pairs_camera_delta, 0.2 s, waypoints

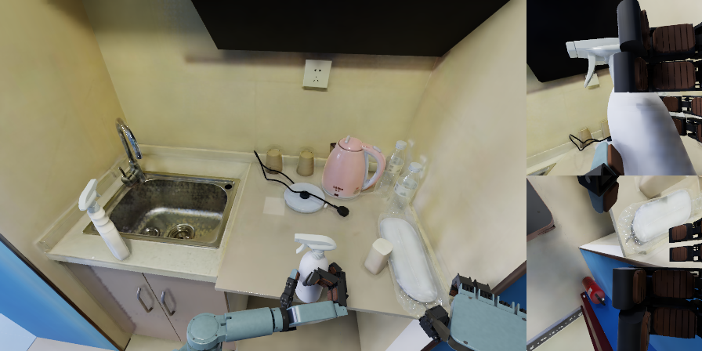R 377 291 503, 10 73 68, -86 40 -31, 85, tips -76 -61 117, -98 -158 118, -74 -171 114, -14 -81 61, 5 -92 52. L 118 235 616, -10 -75 66, 98 -18 -5, 66, tips -72 70 110, -88 152 115, -61 157 113, -12 82 61, 8 92 54. Base. Camera 686, 0 -78 -63

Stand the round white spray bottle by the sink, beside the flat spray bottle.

R: position x=+0 y=+0 z=+0 rotation rx=+0.1 ry=-0.1 rz=+0.0 grip=+1 thumb thumb_x=+0 thumb_y=+0 thumb_z=+0 index index_x=+0 index_y=+1 index_z=+0 middle middle_x=+0 middle_y=-1 middle_z=+0 ring ring_x=+0 ring_y=+0 ring_z=+0 little little_x=+0 little_y=+0 little_z=+0 | L: position x=+3 y=-21 z=-18 rotation rx=+0.5 ry=+0.5 rz=-0.3 grip=-20 thumb thumb_x=-1 thumb_y=+0 thumb_z=+0 index index_x=+0 index_y=+0 index_z=+0 middle middle_x=+0 middle_y=+0 middle_z=+0 ring ring_x=+0 ring_y=+0 ring_z=+0 little little_x=+0 little_y=+0 little_z=-1 | base forward=+0 left=+0 turn_left=+0.0
